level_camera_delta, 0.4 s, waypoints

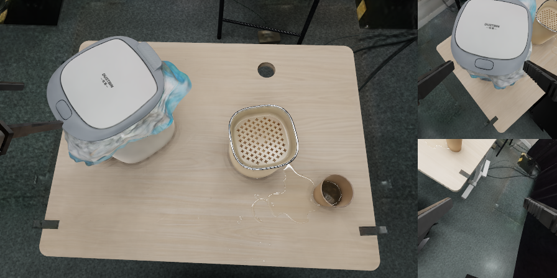R 458 507 -134, 2 81 59, 84 -33 43, 92. L -282 415 191, 38 83 41, 74 0 -67, 92. Camera 737, -2 95 31, 100 2 0

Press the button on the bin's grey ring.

L505530523500500500500
